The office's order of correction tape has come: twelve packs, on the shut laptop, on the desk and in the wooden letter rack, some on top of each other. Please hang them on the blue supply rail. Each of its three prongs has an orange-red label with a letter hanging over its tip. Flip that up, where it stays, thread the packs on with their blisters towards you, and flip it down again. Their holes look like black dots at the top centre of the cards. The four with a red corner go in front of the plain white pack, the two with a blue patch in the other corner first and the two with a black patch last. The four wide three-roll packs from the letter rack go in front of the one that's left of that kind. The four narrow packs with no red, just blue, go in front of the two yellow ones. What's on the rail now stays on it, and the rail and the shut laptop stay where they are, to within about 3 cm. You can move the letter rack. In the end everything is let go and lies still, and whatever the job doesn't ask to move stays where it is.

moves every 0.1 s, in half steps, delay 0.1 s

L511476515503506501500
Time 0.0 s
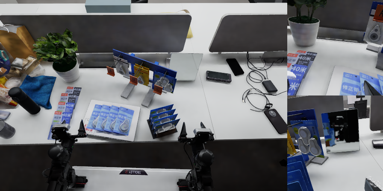C556 R563697346494499600599512506088 L414701349499506600599490502088

L521452529504512502500
L527426535510514501500
L529422543513514502500
L530434552511514503500
L529440555511514503500
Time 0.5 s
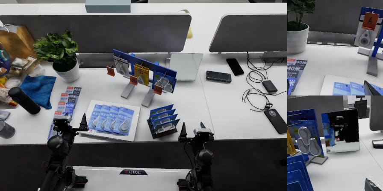C556 R563697346494499600599512506088 L420693356508506600599491493088

L531444558514514504500
L533450562514514504500
L531456563511514503500
R485480513493496499500 L532462565513514502500
R469460527487494498500 L536470567513514502500
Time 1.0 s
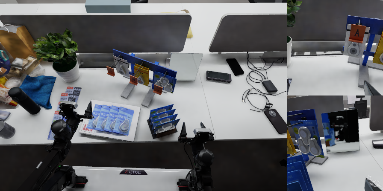C556 R562697346493501600599512506088 L427685371519503598598493482088

R463440532490494499500 L535478565511512503500
R462444538492496498500 L536484563511512503500
R456456544491496496500 L537492564511512503500
R453460547491498496500 L538500563511512503500
R451464547493498495500 L536506560513512502500
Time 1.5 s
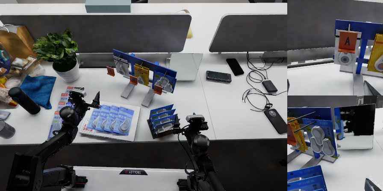C556 R550688356486515598599510513088 L436686388529500596595496471088

R447470544494498494500 L537512557512512500500
R444476543494496494500 L538516554510512501500
R440480541494498494500 L539520552510512501500
R437484538496498493500 L538526547513512502500
R441488534497498495500 L534530543510510501500
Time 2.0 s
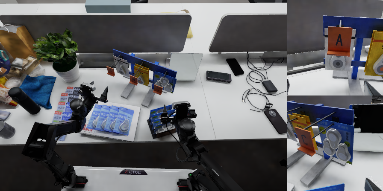C556 R537685365483523596599505516088 L444693400537496593593498463088

R464488522 L522514527510506501500
R470488517501500497500 L519498526507504501500
R469492515 L517494530507502501500
R467494514501500497500 L517498530
R475494512501500497500 L513502523
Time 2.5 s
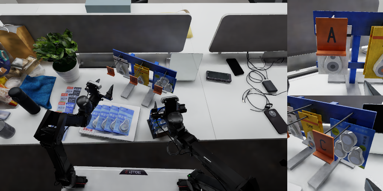C556 R527685369481526595598501519088 L450698407542494591591500458088

R481490511 L509498520
R484492509 L505498518
R486492508502500499500 L504500516
R488490507 L503500514
R488490507 L503502514
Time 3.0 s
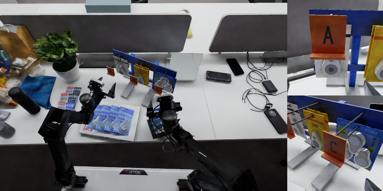C556 R522685371481527594598499520088 L452699412542493590591500458088

R488494507 L503500514503500501500
R491492505 L501500511
R498490504 L500496504
R501488502 L501494502
R501490502 L500492500
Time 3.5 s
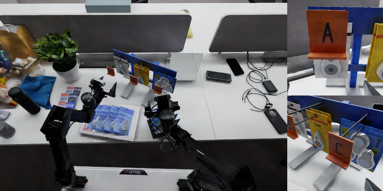C556 R520686372481528594598499520088 L453700413542493590591500458088

R502490503 L500492500
R501490502 L500494500
R501492502 L500494500
R501496502 L500494500
hold
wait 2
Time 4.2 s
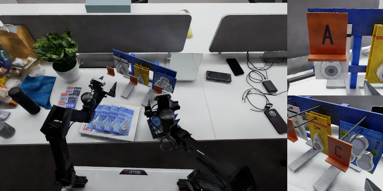C556 R520685372481527595598499520088 L453699413542492590591501458088

hold
R497514527497500499500
R493526552
R490532559
R485526559
R484518564
R477516557
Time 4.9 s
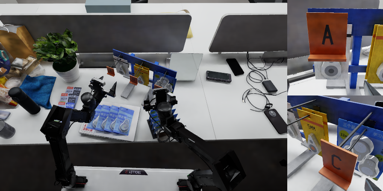C556 R519691384483528594598499518088 L453699413542492590591501458088

R470514545
R468506504
R467500470
R472488454
R474480450
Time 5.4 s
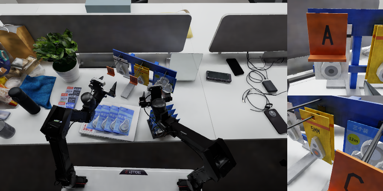C556 R513692388483528595598499518088 L453699413542492590591501458088

R476468458
R481462467
R490452483
R495446491
R503448501
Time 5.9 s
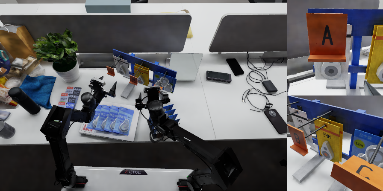C556 R509683381481527594598499520088 L453699413542492590591501458088

R507452508
R507472508
R504492502
hold
hold
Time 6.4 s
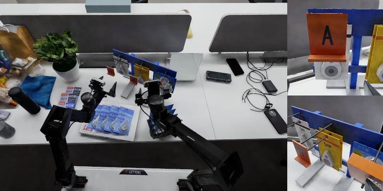C556 R509675382481527594598500520088 L453699413542492590591501458088

L500492500494514506500
L498482501488528511500
L499480498483538514500
L500490496479538516500
L505498493477540516500
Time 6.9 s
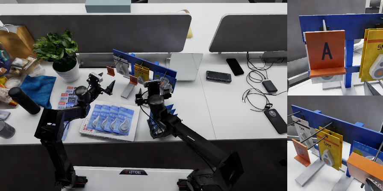C556 R509675382481528594598499520088 L453694414557499582582504443088

L502496492477540516500
L500494491477540516500
L501494490478540517500
L512496493478540515500
L521504500477540516500
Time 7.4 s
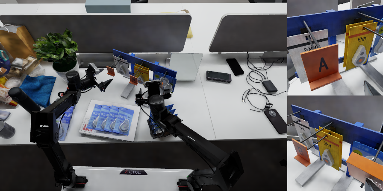C556 R509675382481528594598499520088 L452687414577516561561504421088

L541526511481528511500
L554538518485514506500
L545534495491506500500
L524522470494502501500
L495502455
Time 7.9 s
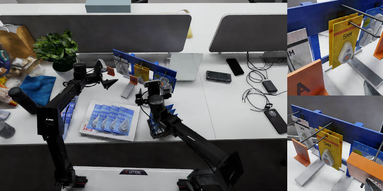C556 R509675382481528594598499520088 L462691415585526546548500412088

L483486450
L484468452
L488456459
L495448471
L500444479496504498500
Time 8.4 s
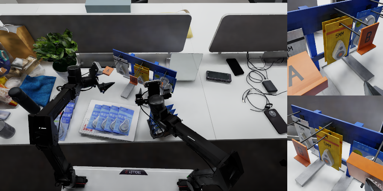C556 R509675382481528594598499520088 L458685407583527549550501413088

L506442494
L510442506
L507466505
L505496502495502498500
L504504502
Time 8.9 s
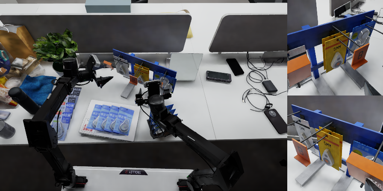C556 R509675382481528594598499520088 L458673406584527548550500413088

L504504502
L504502502
L504502502
L504502502
hold
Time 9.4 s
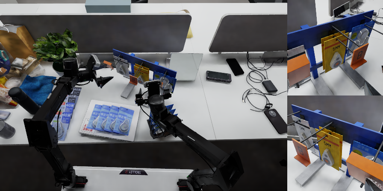C556 R509675382481528594598499520088 L458673406584527547549499413088

hold
hold
hold
R494504481499496489460
R485508462495492480460
R489522469490484466460
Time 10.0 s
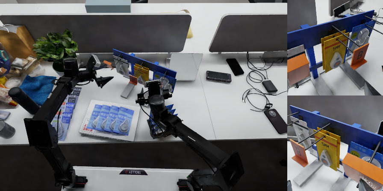C556 R510674381482527594598496520065 L458673407584527547549499413088

R498540488485480458460
R507544501484478456467
R505546502482474457483
R505548502481472458500
R507550501481470458500
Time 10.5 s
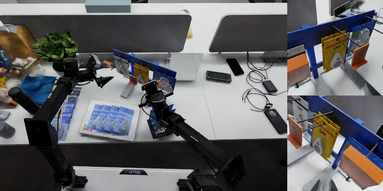C556 R513678381482539590591471531011 L458673407584527547549499413088

R508546498482472464500 L477502481498496501500
R504542495482474469500 L453508462496492505500
R503538494483476475500 L438512452494488506500
R505538493483476475500 L426526466488482507500
R506538490483474478500 L425542481482478508500
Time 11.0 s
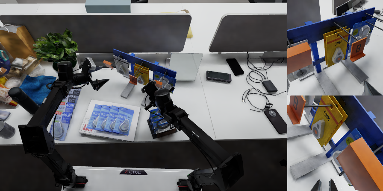C556 R517684382479551583575454547011 L451673401581528551553502415088

R506538490483474478500 L420550488478474510500
R499532489487480485500 L444538490483482507500
R499532487487480485500 L445536485486482508500
R504532486484478484500 L434540480484478509500
R508534486482474480500 L419546479480474509500
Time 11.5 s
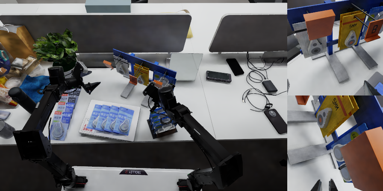C556 R520688382477559577562447558011 L438679400571536560565500424088

R501530486485480486500 L444536483483482507500
R500530484484480488500 L448538477482482505500
R504530482483476487500 L439542470481480506500
R508532482482472485500 L423548466478474510500
R503528480485478490500 L446538473481482506500
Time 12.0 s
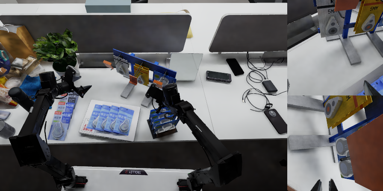C556 R525691382476568570546445570011 L422686397556547568577499436088

R502528478483478491500 L449538467482484505500
R503528477482474489500 L442542459481482506500
R508530474481470488500 L429548453477476508500
R501528477484476493500 L451538463480482505500
R501524474484476495500 L454538459480482505500
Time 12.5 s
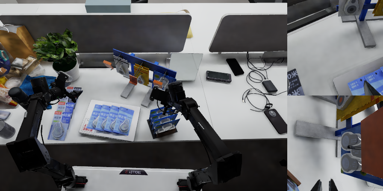C556 R529693381474574562532446578011 L411691392545555570584499446088

R503524473483472494500 L449542451480480505500
R508524470480470493500 L437548442476476507500
R500524472484476495500 L455538454480484505500
R501522469483474498500 L461538451479484503500
R503518469484470500500 L456542440479482503500
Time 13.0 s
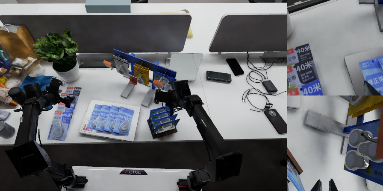C556 R533695378470579554517449584011 L401697385533564569591500457088

R508518466481468499500 L446548429475478505500
R500518468484476500500 L462538446479484503500
R498516464486474503500 L468536444478486501500
R500512463485470506500 L466540432475484500500
R505510460483466507500 L457546421473478501500
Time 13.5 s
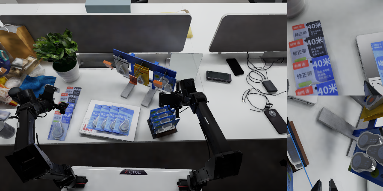C556 R537696375464582544501453588011 L391703375521573565595501469088

R496510465485474506500 L473538437478484501500
R495508464486474508500 L478536437477486499500
R499500462488470511500 L476538426477484499500
R501498458487468514500 L472542415472480500500
R494502462488474511500 L483534434477486497500
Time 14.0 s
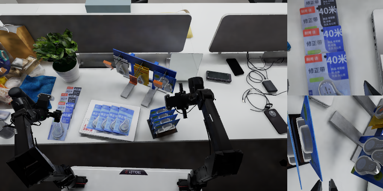C556 R542694371455583533484456588011 L382709361509582557598502482088

R492500465489478513500 L490530441479488496500
R491498468492480514500 L494528441482488496500
R492496470492484514500 L497528442482488496500
R489498472492486514500 L499526450482490496500
R487498473490486515500 L500522456483492494500
